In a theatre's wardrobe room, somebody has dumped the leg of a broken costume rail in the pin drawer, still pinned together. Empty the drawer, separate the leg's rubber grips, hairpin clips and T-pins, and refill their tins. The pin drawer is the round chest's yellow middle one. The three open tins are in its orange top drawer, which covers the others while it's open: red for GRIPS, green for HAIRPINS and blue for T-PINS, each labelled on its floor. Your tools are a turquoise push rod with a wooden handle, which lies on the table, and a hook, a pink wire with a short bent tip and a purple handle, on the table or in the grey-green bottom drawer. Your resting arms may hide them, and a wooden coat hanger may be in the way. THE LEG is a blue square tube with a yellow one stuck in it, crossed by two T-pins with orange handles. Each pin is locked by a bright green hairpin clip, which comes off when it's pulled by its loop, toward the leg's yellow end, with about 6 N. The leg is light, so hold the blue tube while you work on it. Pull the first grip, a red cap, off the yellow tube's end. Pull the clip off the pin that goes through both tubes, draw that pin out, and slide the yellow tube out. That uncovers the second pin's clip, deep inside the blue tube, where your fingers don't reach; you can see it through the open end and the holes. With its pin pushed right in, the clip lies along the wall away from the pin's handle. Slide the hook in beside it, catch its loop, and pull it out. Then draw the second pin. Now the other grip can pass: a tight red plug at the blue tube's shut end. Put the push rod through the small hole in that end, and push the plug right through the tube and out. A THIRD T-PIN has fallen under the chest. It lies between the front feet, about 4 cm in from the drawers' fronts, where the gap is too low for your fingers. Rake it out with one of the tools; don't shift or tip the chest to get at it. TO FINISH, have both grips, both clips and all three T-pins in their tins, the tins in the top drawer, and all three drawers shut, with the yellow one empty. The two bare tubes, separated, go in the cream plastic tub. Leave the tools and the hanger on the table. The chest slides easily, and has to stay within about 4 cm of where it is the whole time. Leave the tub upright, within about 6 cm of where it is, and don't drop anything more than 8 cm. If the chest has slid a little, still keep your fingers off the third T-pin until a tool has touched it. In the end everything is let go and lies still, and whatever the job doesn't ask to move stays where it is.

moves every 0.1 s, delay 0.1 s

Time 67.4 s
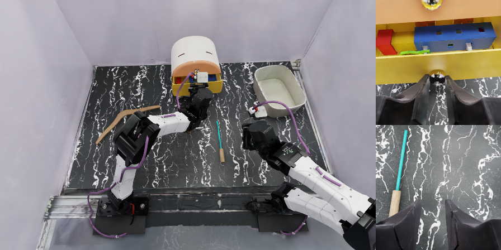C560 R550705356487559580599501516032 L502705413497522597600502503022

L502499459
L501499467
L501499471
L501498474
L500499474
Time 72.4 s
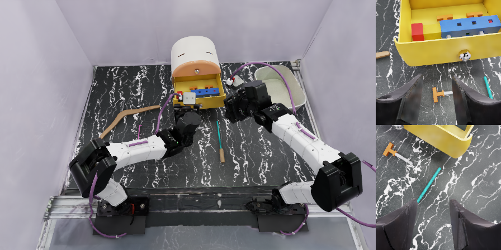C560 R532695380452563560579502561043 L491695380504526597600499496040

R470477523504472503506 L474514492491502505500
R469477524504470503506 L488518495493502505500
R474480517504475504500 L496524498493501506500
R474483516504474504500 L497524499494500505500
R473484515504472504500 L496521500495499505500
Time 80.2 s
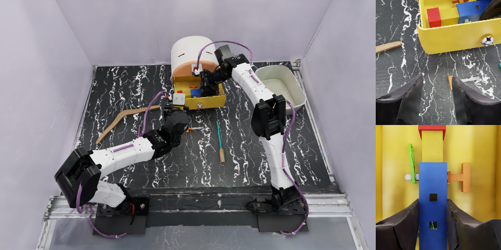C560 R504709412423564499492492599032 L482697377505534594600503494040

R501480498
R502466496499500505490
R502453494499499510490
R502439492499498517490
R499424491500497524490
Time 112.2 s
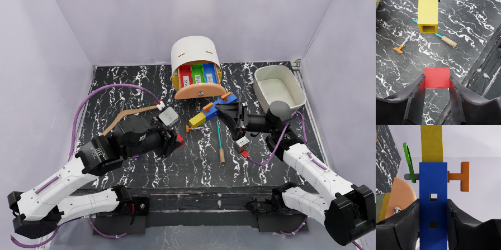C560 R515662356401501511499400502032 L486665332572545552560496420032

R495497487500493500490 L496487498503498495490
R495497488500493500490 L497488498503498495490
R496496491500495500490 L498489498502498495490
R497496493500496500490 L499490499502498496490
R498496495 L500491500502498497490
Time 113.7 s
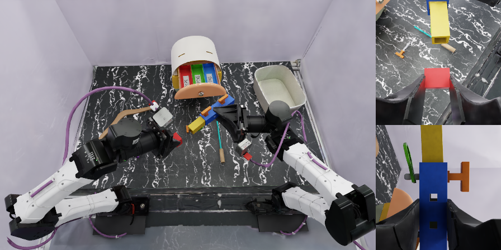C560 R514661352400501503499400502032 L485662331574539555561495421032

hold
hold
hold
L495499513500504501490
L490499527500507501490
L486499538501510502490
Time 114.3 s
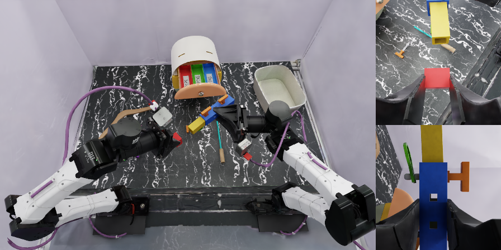C560 R514661352400501503499400502032 L484661333573539555562494422032

L495500523501513502490
L505500517501520502490
L507498519502522501490
L503495530503521500490
L501495521503517500490
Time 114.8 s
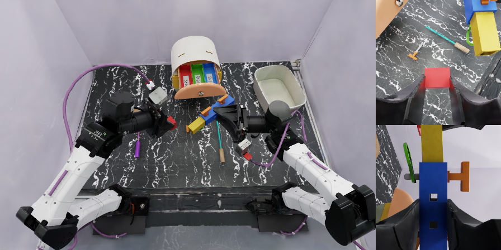C560 R514661352400501503499400502032 L479663349574543551559494419032

L507496518503519499490
L510494520504519499490
L508493531504518499490
L506498523502514500490
L508500522501515499490
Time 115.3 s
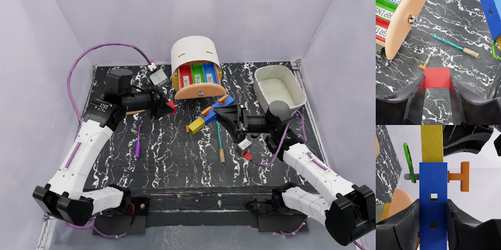C560 R514661352400501503499400502032 L479661364580543542548496413032

L509499521501515499490
L510495530502516499490
L507501521500513499490
L508506519499513500490
L509506518498513499490
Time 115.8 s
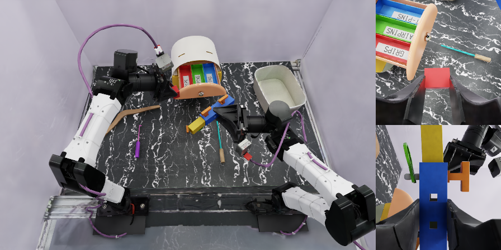C560 R514661352400501503499400502032 L482661378584542535539499408032

L512500527500514498490
L509504519498512499490
L508509518497511499490
L509509518497512499490
L512505525498513498490
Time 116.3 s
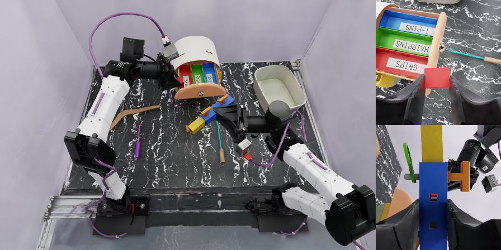C560 R514661352400501503499400502032 L486661391587541528530501405032

L508507517497511498490
L507514516495510498490
L507515516495511498490
L510510523498511497490
L509523520497510498490
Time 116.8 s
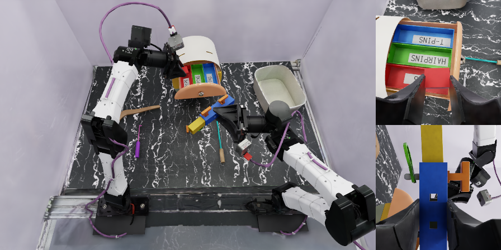C560 R514661352400501503499400502032 L491662405589540522522504403032

L505536511493508499490
L501530499493507499490
L500525495495506498490
L499524494496505497490
L499526495496505497490
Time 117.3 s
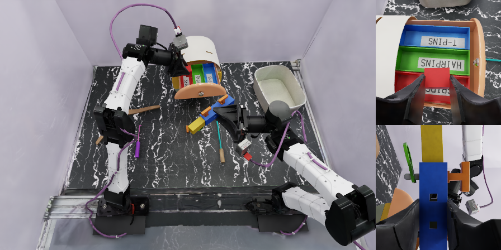C560 R514661352400501502499400502032 L494673412589541518518502402032

L499511494499504497490
L498499493502504496490
L498499492502504496490
L497501489500504496490
L497503489499504497490
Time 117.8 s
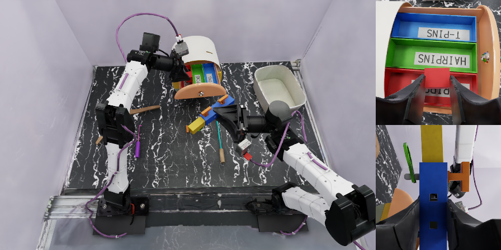C560 R514661352400501502499400502032 L494680413590541516518501402032

L497506489499504498490
L497509489498503499490
L496512489497503499490
L496512489496503500490
L496512489496503500490
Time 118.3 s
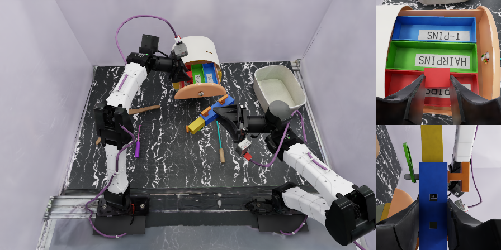C560 R514661352400501502499400502032 L494680413591538517517504401032

L496512489495502501490
L496512489495502501490
L496512488494502501490
L495512488494502501490
L496512488494502501490
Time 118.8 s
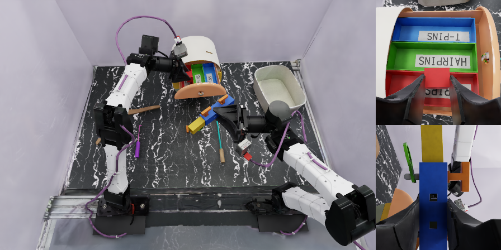C560 R514661352400501502499400502032 L494680413591537516516505401032

L497511490494501502490
L497509493495500502490
L497507496496499502490
L497506499497499502490
L497505501
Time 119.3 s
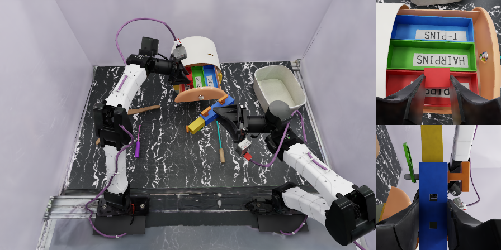C560 R514661352400501502499400502032 L494682410592538512513500401032

L499499503
L501494507504500498490
L502492507505500498490
L503492507505500498490
L503492506504500498490
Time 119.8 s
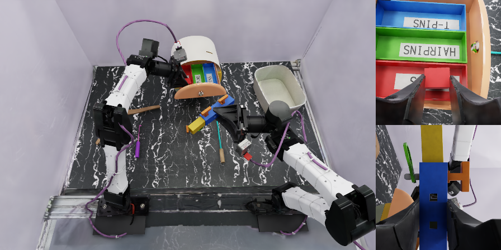C560 R514661352400501502499400502032 L493685409590541512515496401032

L502493505503501498490
L502494503
L502496502
L501498500
hold
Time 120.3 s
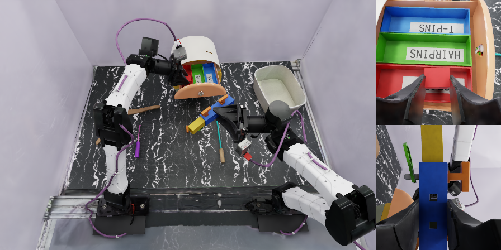C560 R514661352400501502499400502032 L493683410591540514515500401032

hold
L501499498
L501499498
L501499498
R500500500502503502490 L501499498500500499514
R500499501505506504490 L500500498500500499512
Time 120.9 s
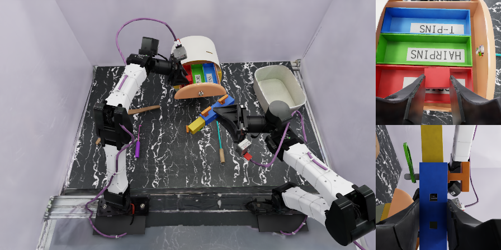C560 R514661352400501502499400502032 L493683411591539513515500401032

R500500501504506504490 L500490498500500500511
R502506503502506503490 L500480497
R502510505499505501490 L499470497
R502512506498504500490 L499466496
R502512505497504499490 L497472488496500501500
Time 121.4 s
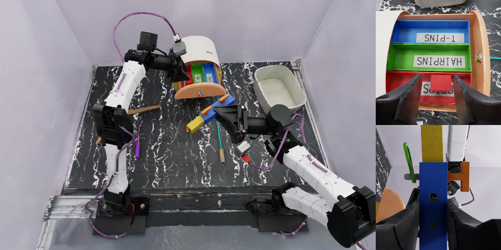C560 R513658351400497505503400495032 L494675412592537515514505401043

R502513504497503499490 L495480482493500502500
R501512504497503499490 L494484477491500502500
R501508502498502499490 L493482476493499502500
R500503501 L495490481494499502500
L496497486494499502500
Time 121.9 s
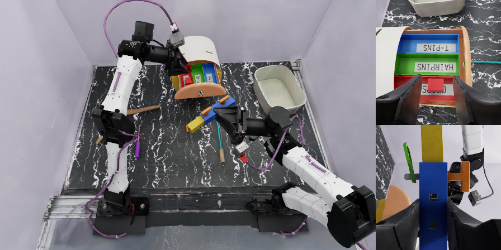C560 R513661352400497508502400498032 L493664408592537514514504401043

L495497479489497499500
L495497471483495495500
L494497464477494492495
L494487462478492489495
L496479464480492488493
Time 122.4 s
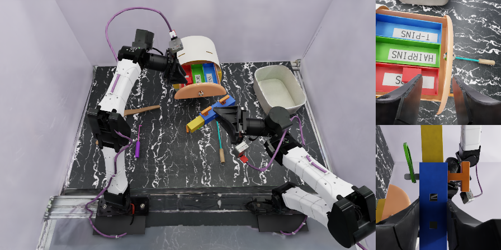C560 R513661352400497508503400497032 L491670400592538509517481403040

L497481465480492487500
L499483466479492487495
L498487467477492487500
L498488467477492488495
L498487468477492488500
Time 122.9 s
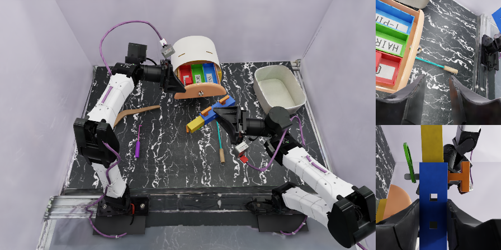C560 R513661352400498508502400498032 L490670386595528509522451416032

L498488467477492488495
L498488468477492488500
L497489468477492488495
L497489469477491488500
L497489469477491488500
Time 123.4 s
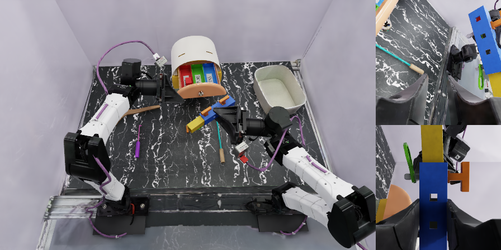C560 R513661352400498508502400498032 L489670373598519510521424438026

L497490470477491488500
L497489471477491488500
L497491472477491488500
L497492472476490488500
L496492473476490488500
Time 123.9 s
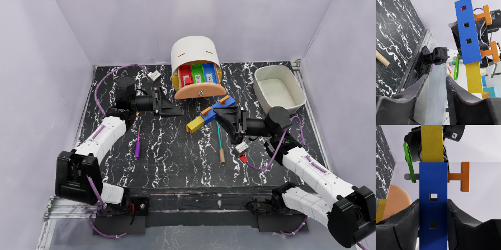C560 R513661352400498508502400498032 L487671360599510514514407467025

L497493474475489488500
L498493477477488489500
L499493486483489491500
L506493493489490494500
L512495499493492496500
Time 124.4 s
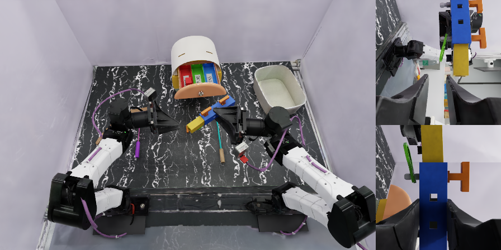C560 R513661352400498508502400498032 L485670349598503518504400494025

L515499500495493497500
L514501501496493498500
L511501503497492498500
L510500503498492498500
L510500502499492498500
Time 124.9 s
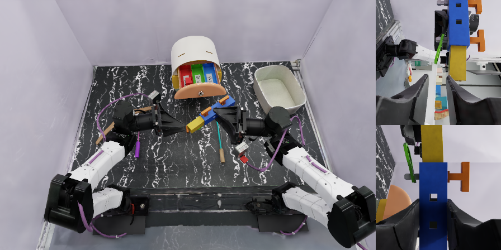C560 R513661352400498508502400498032 L490669346598502518502400501025

L509500501499492499500
L507499502500492499500
L504499503501493499500
L502501505500493499500
L502502505499494499500
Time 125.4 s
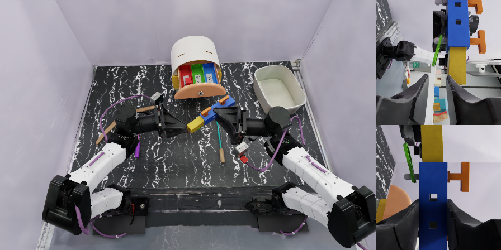C560 R513661352400498508502400498032 L492669345598502520501400502025

L502503505499494499500
L502502505500494499500
L502501504500495499500
L501499504501495499500
L500497503502497499500
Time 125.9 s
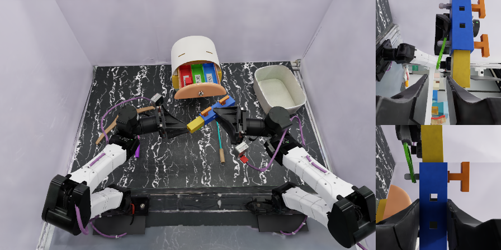C560 R513661352400498508502400498032 L493670346597502523501400504025

L499498501
hold
hold
hold
hold
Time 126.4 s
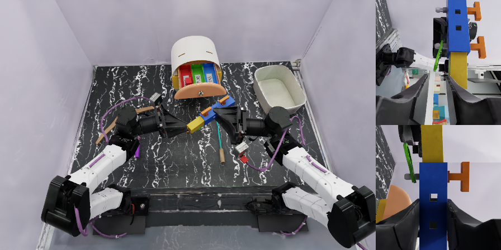C560 R513661352400498508502400498032 L493669347597501526500400502025

L506501503502501499500
L512501505504501498500
L516501507505501497500
L514502508504501498500
L511499506503500498500
L509497503503499499500
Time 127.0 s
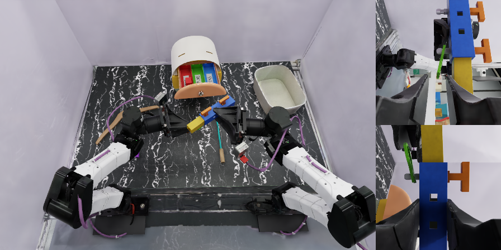C560 R513661352400498508502400498032 L497670347597498523499400498025

L510496501
L511498501
L511498503
L510498503
L508498504
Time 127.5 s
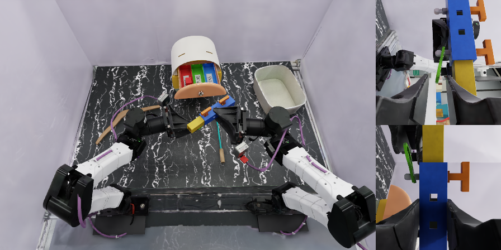C560 R513661352400498508502400498032 L500670346597497523498400497025

L506497505
L504497505
L503497505
L503497505
L503497505
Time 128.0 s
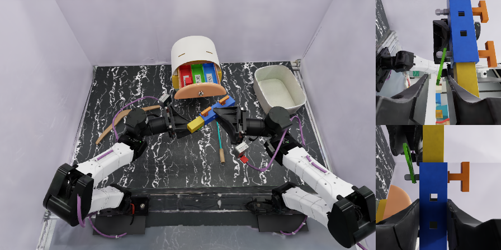C560 R513661352400498508502400498032 L501670346597498524498400498025

L503496504
L502496503
L501497501
hold
hold
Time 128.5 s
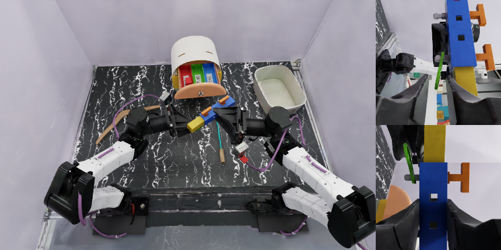C560 R513661352400498508502400498032 L501670348597497525498400496025

hold
L500500499500500500475
L500500499499500500475
L500500500499500500486
L499502500
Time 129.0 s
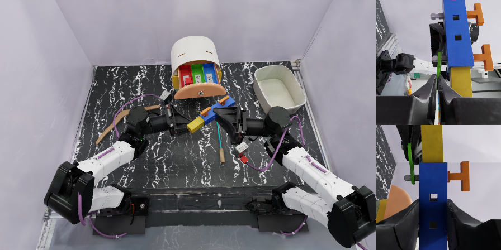C560 R513662352400498508502400498032 L502669348597497524498400495004

L499502500
L499502500
R504497508500504501490 L499502496499502500497
R508496516501509501490 L499503491499505500497
R509496517501510501490 L495503488499505500497
R509496518501510501490 L491503486499505500497
R509496518501510502490 L487504482499505500497
R510496519501511502490 L485504478499507500497
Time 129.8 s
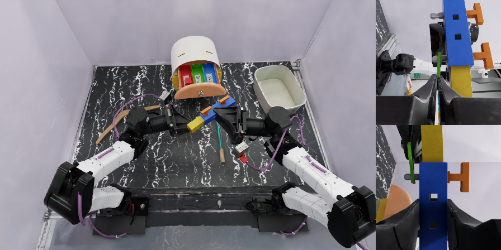C560 R513661352400498509502400498032 L501669348597496525498400495004

R507497513501508501490 L483505478499506501497
R505499509500505501490 L484506480498506501497
R502501503499501500490 L486508486497503501498
R501502501 L489508491496501501498
R500503499498499499490 L490509494496500501498
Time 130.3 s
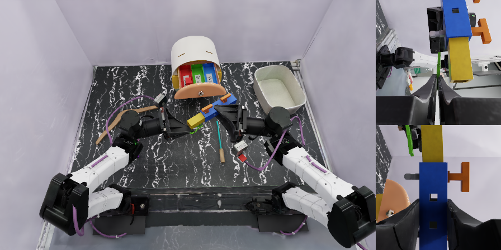C560 R514660354401496513503400496032 L497668343597495522497400492004

R499503497498497499490 L489508494496500501498
R499504495498496499490 L488508495496499501498
R497504492498495499490 L487508495496499501498
R498504494498496499490 L490508495496500501498
R499504496498497499490 L493508495496501501498
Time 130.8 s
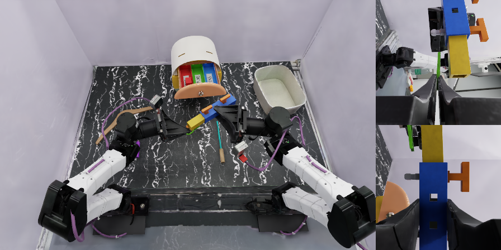C560 R514660353401497510503400496032 L494668342597495525497400492004

R499503497498497499490 L496509496495501501498
R499503497498498499490 L497509496495501500498
R499503498 L497508496496501500498
R500503499 L497508496496501500498
R500503499 L497504497
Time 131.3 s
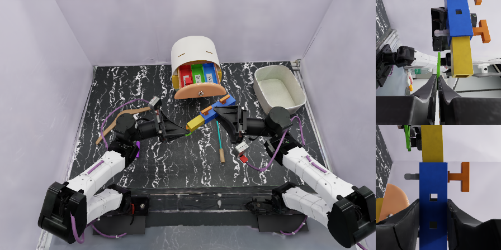C560 R514660352400497509503400496032 L493670342597497525498400495004

R500503499 L498500498
R500503500 L498499498
R500502501
hold
hold
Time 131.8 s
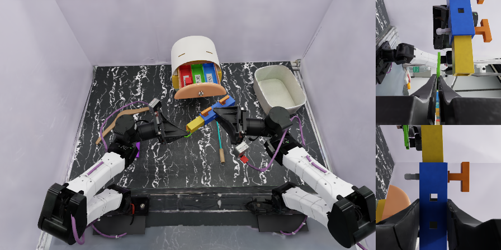C560 R513661352400498508502400497032 L492670341597497524497400497004

hold
hold
hold
hold
hold
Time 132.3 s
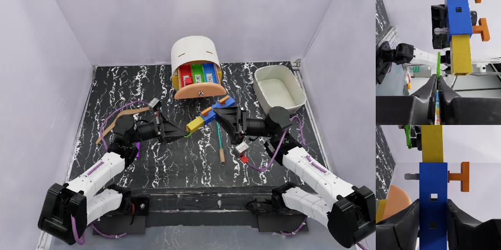C560 R513661352400498508502400498032 L492670341597496524497400496004

L490501512
L480501523
L479501525
L488497530503499505498
L497487531508498508498
L501484530510497509498
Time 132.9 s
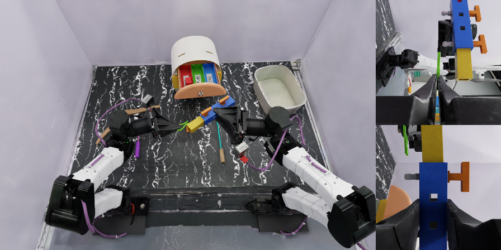C560 R513661352400498508502400498032 L486672350596498528499400498003

L504491536509493513498
L507500540507490517498
L507502535504491515498
L509501538505489518498
L510503539505487520498
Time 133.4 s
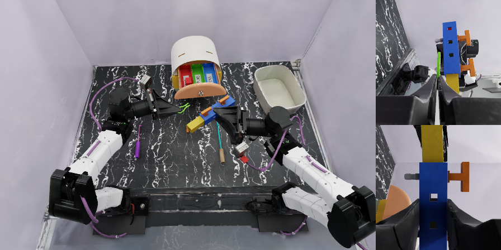C560 R513661352400498508502400498032 L486664362593506536512402485003

L509504532504490517498
L509503535505489519498
L508505537504487522498
L511500544505486526498
L511498546506486528498
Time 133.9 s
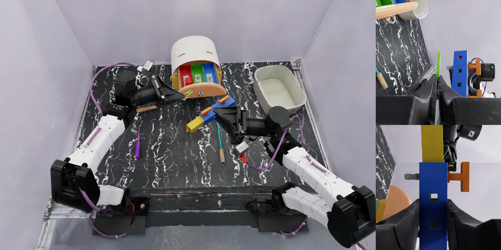C560 R513661352400498508502400498032 L490662376585520548533407481003

L509503545505486530498
L507509545503486531498
L507514544502487532498
L506515543502488533498
L505517543502489533498
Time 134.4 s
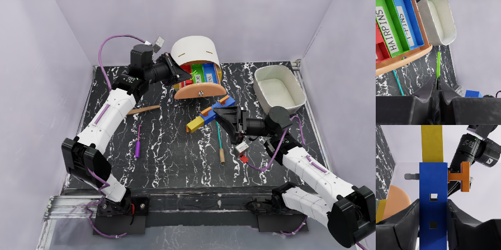C560 R513661352400498508502400498032 L495657394569538562560423481003

L504519542501490534498
L503524540501491533498
L503530538500492532498
L499530523498495526498
L499535515497497519498
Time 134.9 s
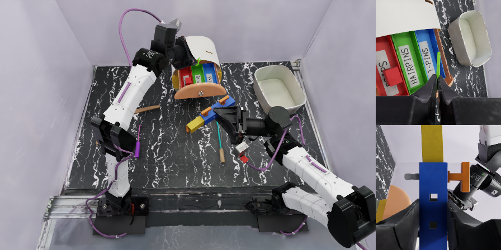C560 R513661352400498508502400498032 L501660413548553570583446485003

L499539508497498514498
L500526504499499509498
L503527504500500506498
L506523505502501504498
L506524505503501503498
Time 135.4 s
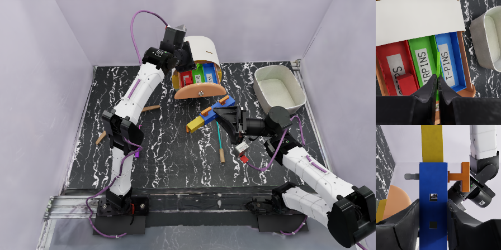C560 R513661352400498508502400498032 L500673417539563567589455490003

L505507503505501502498
L505495502507501500498
L505486501509500500498
L504489499508500500498
L503490498507500500498
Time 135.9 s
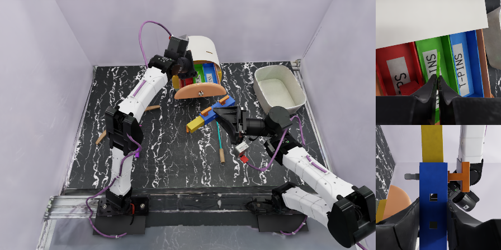C560 R513661352400498508502400498032 L500684418538565566590457491003

L503487498507501500498
L503486498507501500498
L503487497507501500498
L503487496506501500498
L502486495505501501498
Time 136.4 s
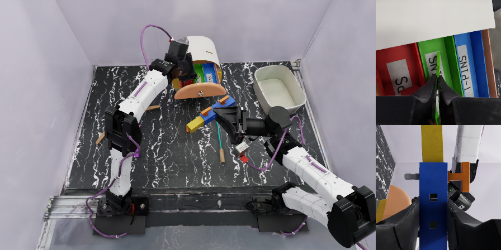C560 R513661352400498508502400498032 L500687418538564567590457490003

L502487495504501501498
L502487495504501502498
L502487495504501502498
L502487495504501502498
L502487495504501501498
L501488496503500501498
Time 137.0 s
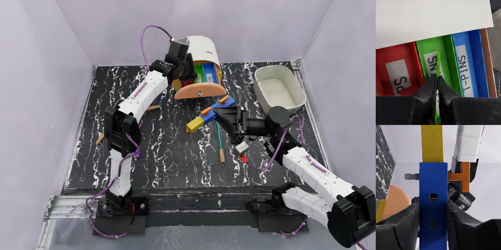C560 R513661352400498508502400498032 L501686418538563568590457489003

L500492498
L499497501
L499502502
L500502502
L500502501
